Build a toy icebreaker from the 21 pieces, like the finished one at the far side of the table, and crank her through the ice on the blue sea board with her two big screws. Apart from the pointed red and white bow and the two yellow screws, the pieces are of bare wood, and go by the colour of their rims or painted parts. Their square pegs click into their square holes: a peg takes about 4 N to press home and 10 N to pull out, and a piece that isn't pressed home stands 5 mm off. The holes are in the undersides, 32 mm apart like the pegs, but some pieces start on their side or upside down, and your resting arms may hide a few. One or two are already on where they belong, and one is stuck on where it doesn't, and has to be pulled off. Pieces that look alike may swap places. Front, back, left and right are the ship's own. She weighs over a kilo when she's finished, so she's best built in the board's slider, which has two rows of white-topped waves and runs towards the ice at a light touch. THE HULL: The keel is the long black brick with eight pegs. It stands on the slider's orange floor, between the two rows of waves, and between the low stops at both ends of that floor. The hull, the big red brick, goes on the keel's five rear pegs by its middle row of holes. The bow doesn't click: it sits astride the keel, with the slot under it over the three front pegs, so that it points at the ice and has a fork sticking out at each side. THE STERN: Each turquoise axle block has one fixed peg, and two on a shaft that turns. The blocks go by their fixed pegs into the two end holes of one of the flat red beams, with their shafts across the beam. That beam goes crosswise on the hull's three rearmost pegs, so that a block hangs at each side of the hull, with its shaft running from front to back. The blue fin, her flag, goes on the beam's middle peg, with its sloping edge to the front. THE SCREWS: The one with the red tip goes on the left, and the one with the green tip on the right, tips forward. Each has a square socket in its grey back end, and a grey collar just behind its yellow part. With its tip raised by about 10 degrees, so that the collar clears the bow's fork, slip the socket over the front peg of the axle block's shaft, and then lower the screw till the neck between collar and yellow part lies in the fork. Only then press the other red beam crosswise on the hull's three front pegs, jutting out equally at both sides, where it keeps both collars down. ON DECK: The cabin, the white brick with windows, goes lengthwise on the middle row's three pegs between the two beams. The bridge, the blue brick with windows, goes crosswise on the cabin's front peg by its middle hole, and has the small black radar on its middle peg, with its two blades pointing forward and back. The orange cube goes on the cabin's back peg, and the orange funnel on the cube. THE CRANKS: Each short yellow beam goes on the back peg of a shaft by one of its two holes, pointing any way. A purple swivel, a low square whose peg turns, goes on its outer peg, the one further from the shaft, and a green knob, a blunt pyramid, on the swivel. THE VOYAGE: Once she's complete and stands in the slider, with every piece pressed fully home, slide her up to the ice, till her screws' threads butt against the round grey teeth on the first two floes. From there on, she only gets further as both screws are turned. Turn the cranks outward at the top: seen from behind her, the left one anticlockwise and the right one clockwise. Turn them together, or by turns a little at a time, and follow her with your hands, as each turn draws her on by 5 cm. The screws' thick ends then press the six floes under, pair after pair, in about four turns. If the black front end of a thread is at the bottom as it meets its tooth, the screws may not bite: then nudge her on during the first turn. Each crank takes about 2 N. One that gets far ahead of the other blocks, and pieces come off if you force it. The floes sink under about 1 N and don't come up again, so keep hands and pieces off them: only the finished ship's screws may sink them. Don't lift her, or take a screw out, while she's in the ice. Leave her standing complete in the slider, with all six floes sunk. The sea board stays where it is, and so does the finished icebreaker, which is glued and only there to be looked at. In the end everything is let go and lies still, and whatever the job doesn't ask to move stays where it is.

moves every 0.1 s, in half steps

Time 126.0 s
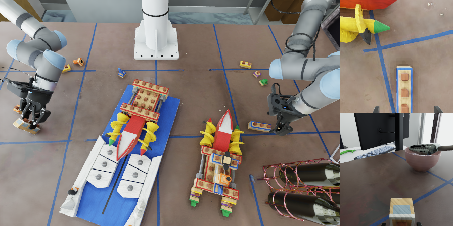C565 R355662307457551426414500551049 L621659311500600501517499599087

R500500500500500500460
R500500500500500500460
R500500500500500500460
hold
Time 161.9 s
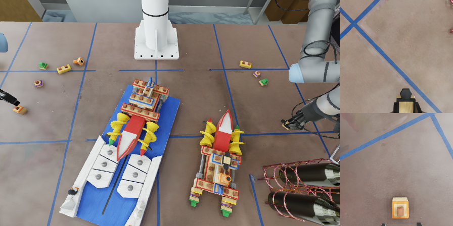C565 R333658333501600500408501539050 L645659312500600500433500425030

L371346510502534500490
L339352513502538500490
L313368516500540500490
L293380517500542500490
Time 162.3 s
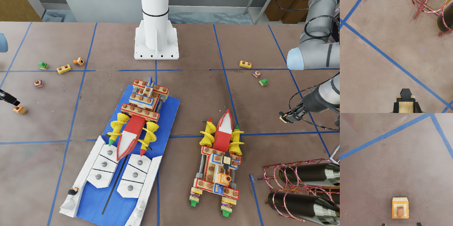C565 R333658333501600500408501539050 L628641313500600500423500436030

L283396518500542500490
L275406520500542500490
L271416520500542500490
L267424520500542500490
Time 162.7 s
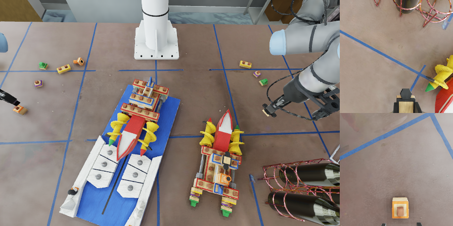C565 R333658333501600500408501539050 L601629315500600500413500450030

L265432519500542500490
L263436519500542500490
L261442519500542500490
L261446521500542500490
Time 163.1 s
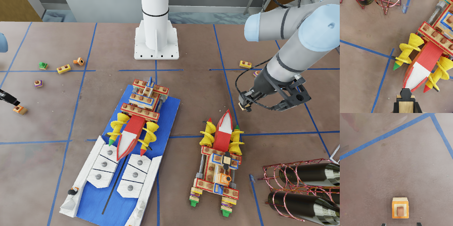C565 R333658333501600500408501539050 L573622317500600500406500466030

L259452521500542500490
L257454521500542500490
L257460521500542500490
L257464521500542500490
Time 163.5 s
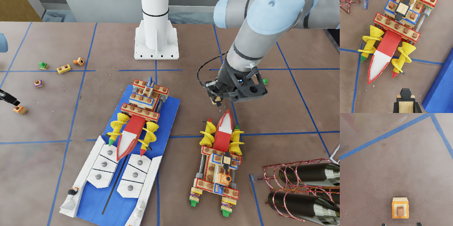C565 R333658333501600500408501539050 L544616319500600500401500483030

L257470521500542500490
L257474521500542500490
L255478521500544500490
L255484521500546498490
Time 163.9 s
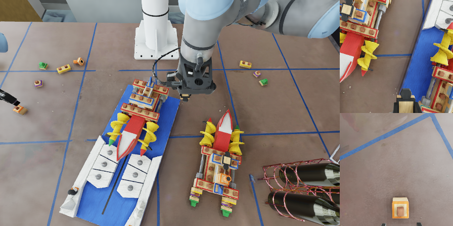C565 R333658333501600500408501539050 L519613320500600500400500498030

L265492519500546498490
L277500520502546498490
L315522518502542500490
L349540515502540500490
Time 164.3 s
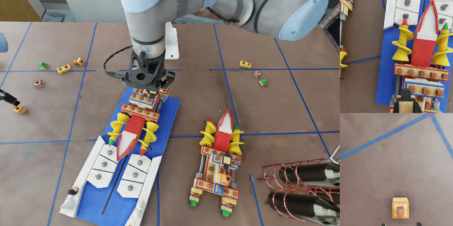C565 R333658333501600500408501539050 L489613322501600500402501520030

L397552511500528500490
L438560509500518500490
L464546506500510500490
L482532505
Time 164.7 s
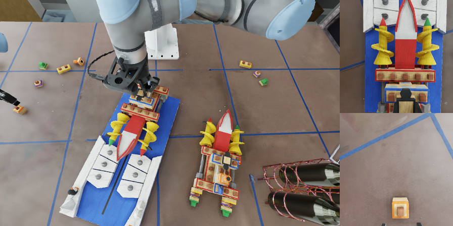C565 R333658333501600500408501539050 L480619323501600500404500528030

L490518504
L494510502
L496506502
L496504502
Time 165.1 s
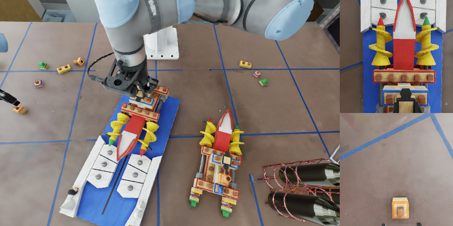C565 R333658333501600500408501539050 L479621323500600500404500529030

L496502502
L496500502
hold
hold
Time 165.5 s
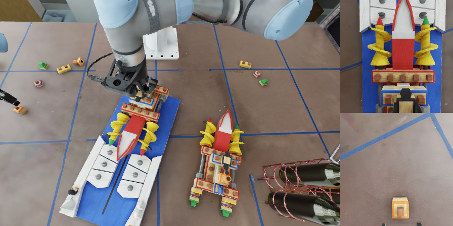C565 R333658333501600500408501539050 L479621323501600500404500529030

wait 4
L504506500
L506510502
L506512502
L506514502
L504514502
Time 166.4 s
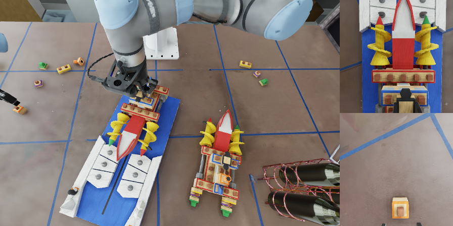C565 R333658333501600500408501539050 L479622324501600500404500529030

L504514500
L502512500
L502514500
L504514500
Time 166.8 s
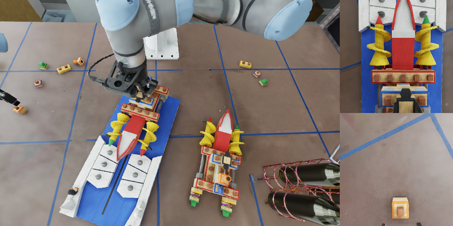C565 R333658333501600500408501539050 L479623324500600500404500529030

L504512500
L504510500
L504508500
L502506500
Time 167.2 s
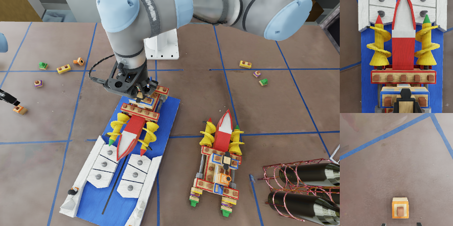C565 R333658333501600500408501539050 L479624324500600500404500529030

L502506500
L502504500
hold
hold
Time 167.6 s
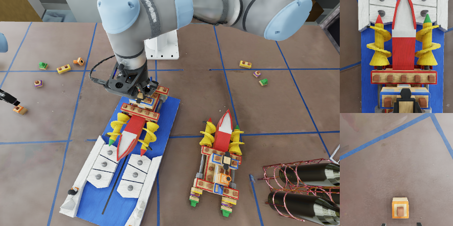C565 R333658333501600500408501539050 L479624324500600500404500529030

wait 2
L500502500
L502504500500502502490
L502508500
L502512500
L502512502
L502514502500500500490
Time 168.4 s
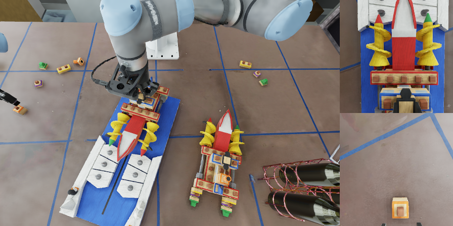C565 R333658333501600500408501539050 L479625323500600500405500530030

L502512502
L502510502
L502508502
L504506502
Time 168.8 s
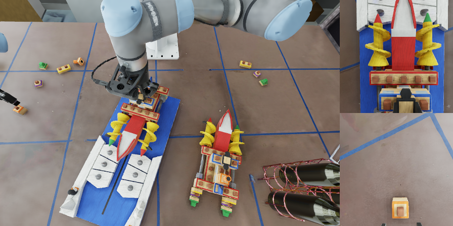C565 R333658333501600500408501539050 L479626324500600500405500530030

L502502500
L500500500
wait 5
R496512492 L502500500500500500514
R493524484 L502500500500500500513
R491546478 L502482500500500500513
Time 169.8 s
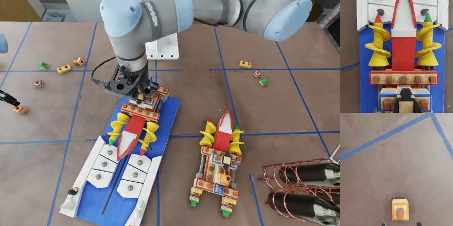C565 R333659332501600500408501539050 L479626324500600500405500530031

R491564478 L502464500500500500513
R493572482 L518432501500500500511
R495574488 L534402498
R498564494 L586400498
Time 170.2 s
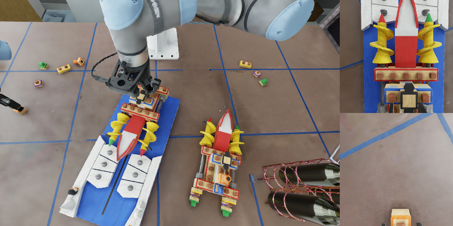C565 R332667330501600500408501539050 L481620324500600501404500530043

R498552496 L634410502
R500536498 L680442504
R500522498 L708466505
R500512500 L712484507
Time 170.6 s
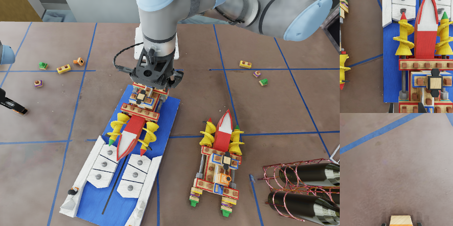C565 R332672330501600500408501539050 L501613325500600501404500530043

R500506500 L708494507
L686496506
L664494505
L630492504
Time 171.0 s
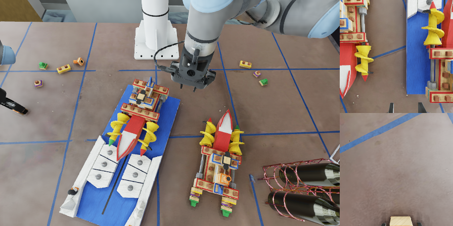C565 R332673330501600500408501539050 L524613326500600501404500530043

L602490503
L566490501
L540492500
L522492499
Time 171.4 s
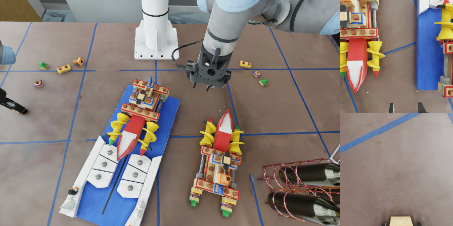C565 R332673330501600500408501539050 L533612326500600501404500530043

L510494498
L504494498
L502494498
L500494498
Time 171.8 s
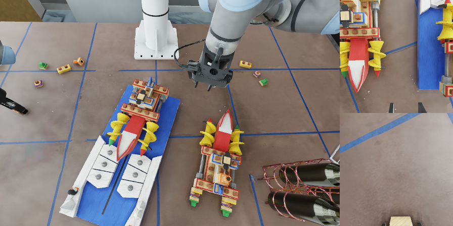C565 R332673330501600500408501539050 L534612326500600501404500530043

L500496498
hold
hold
hold
hold
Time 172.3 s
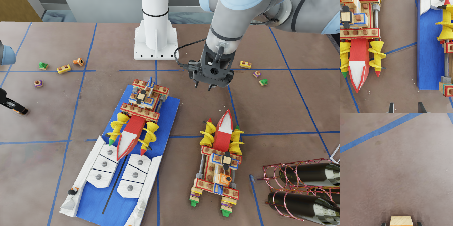C565 R332673330501600500408501539050 L534611326500600500404500530043

R500500500500500500460
R500500500500500500460
R500500500500500500460
hold
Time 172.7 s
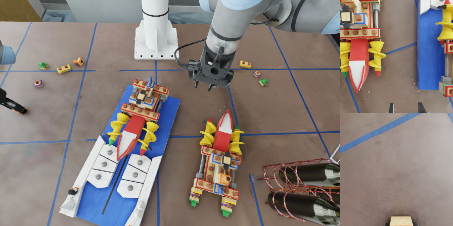C565 R332673330501600500408501539035 L534611326500600500404500530043

R500500500500500500461
R500500500500500500468
R500480500500500500468
R500462500500500500468
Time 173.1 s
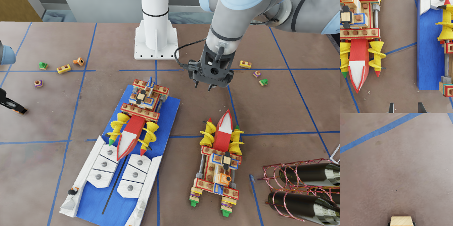C565 R332672330501600500408501539032 L534611326500600500404500530043

R501428514
R505400526
R530368549
R553346566500498500490
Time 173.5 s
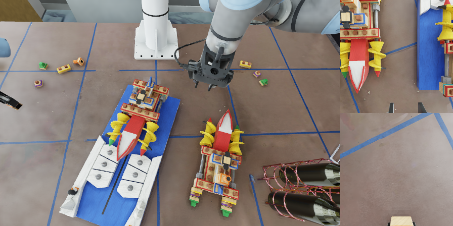C565 R333661332501600500408501539032 L534611326500600500404500530043

R591338576
R620338581
R649348577500496500490
R671362574
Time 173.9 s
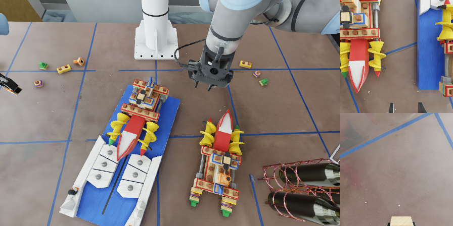C565 R347642341501600500408501538032 L534611326500600500404500530043

R687376564
R700390559500496500490
R712402550
R718412546500496500490
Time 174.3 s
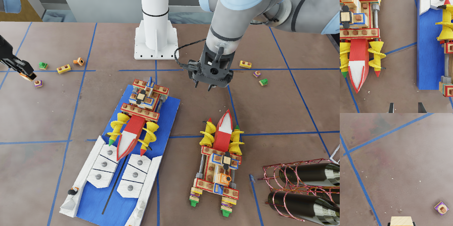C565 R370628348501600500407501537032 L534611326500600500404500530043

R722422540
R727430534500496500490
R729438528
R733446524500496500490
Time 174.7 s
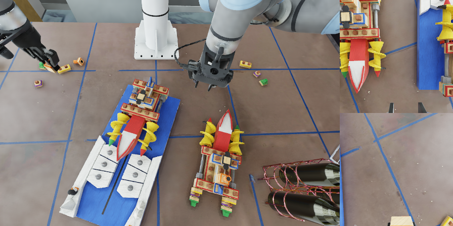C565 R397620352501600500407501536032 L534611326500600500404500530043

R735454521
R737460517500496500490
R738468509
R738476503500496500490
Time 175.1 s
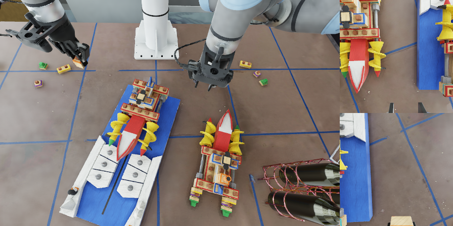C565 R426615353501600500406501534032 L534611326500600500404500530043

R740484495500496500490
R741492489500494500490
R739506479
R736518469
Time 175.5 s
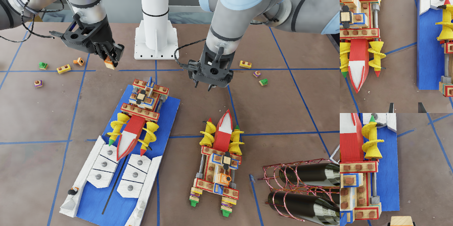C565 R454614352501600500405501532032 L534611326500600500404500530043

R714538452502496502490
R693552439
R645568432
R603580433500496500490
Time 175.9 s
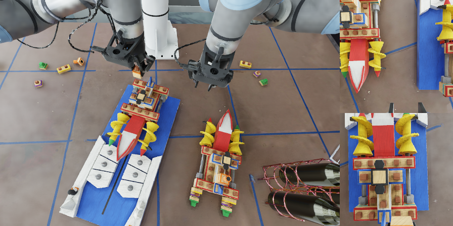C565 R477619345500600500405500531032 L534611326500600500404500530043

R562580449
R536576466
R519556481
R510536492
